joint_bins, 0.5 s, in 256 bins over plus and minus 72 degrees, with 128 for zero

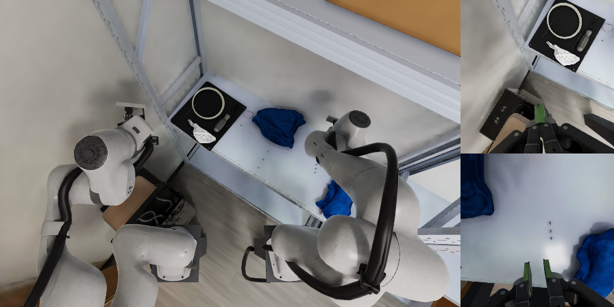R joints -9 -16 -12 -155 -4 140 1, 371 -387 167, 0 0 -100, -29 -96 0, 21. L joints -8 -65 15 -160 16 123 -3, 345 303 398, 46 1 -89, 1 -100 -1, 0. Camera 26 20 1161, 33 -1 -94, 0 -100 1

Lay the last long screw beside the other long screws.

128 128 128 128 128 128 128 63 128 128 128 128 128 128 128 0
